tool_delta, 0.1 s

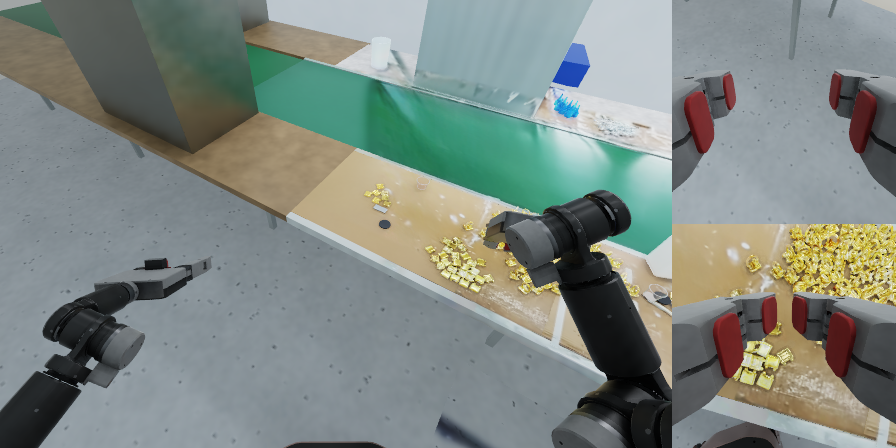R 416 631 503, 19 82 54, 94 0 -33, 23. L -424 751 526, -2 68 74, 100 0 3, 105. Base. Camera 726, 0 74 67, 100 0 0

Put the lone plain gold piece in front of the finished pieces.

R494500509500500500498 L492500508500500500499 B500500500
